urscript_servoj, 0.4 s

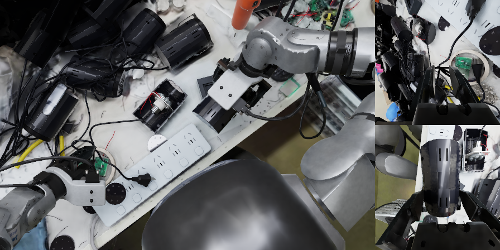R joints -42 -76 51 -25 13 22 61, 198 -150 107, -9 32 -94, 96 27 0, 68. L joints -91 82 -128 1 9 -31 6, 243 153 88, 25 -61 -75, -59 52 -62, 27. Camera 101 14 761, 14 -9 -99, -53 -85 0
servoj([-0.7245, -1.3240, 0.8842, -0.4374, 0.2187, 0.3922, 1.0705]) # right
rq_move(37) # right
servoj([-1.5872, 1.4234, -2.2419, 0.0169, 0.1504, -0.5459, 0.1011]) # left
rq_move(168) # left

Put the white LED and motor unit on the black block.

rq_move(168) # right
servoj([-1.6216, 1.3859, -2.2319, -0.1526, -0.1070, -0.3305, -0.0537]) # left
rq_move(147) # left
